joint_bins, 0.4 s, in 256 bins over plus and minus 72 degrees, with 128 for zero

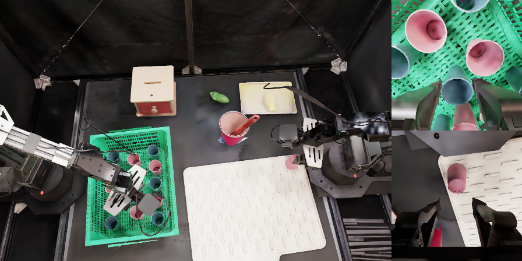R joints -7 -47 67 -2 53 1, 28 -309 90, 4 29 -96, -99 13 -1, 48. L joints -16 -4 44 1 49 17, -69 204 50, 0 -1 -100, -82 58 -1, 38. Camera -305 1 968, 45 0 -90, -5 -100 -2

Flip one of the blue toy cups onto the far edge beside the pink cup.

133 101 139 128 97 142 255 129 95 137 129 121 129 148
